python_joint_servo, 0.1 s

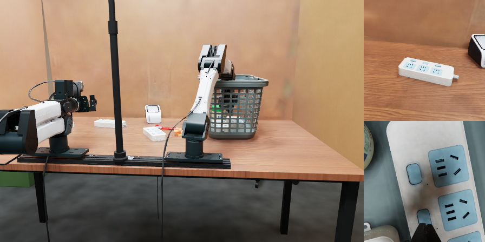R joints -17 129 108 -49 5 -10, 499 -414 87, 33 -19 -92, -15 -98 15, 0. L joints 3 1 0 -5 0 -5, 242 249 177, 100 1 -10, 2 -100 8, 97. Camera -954 -287 381, 97 8 -22, 9 -100 0
right.servo_j([-0.303, 2.248, 1.883, -0.859, 0.089, -0.166])
right.gripper.move(0.000)
left.servo_j([0.056, 0.015, -0.001, -0.089, -0.001, -0.084])
left.gripper.move(0.097)

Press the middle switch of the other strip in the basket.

right.servo_j([-0.297, 2.259, 1.912, -0.850, 0.107, -0.137])
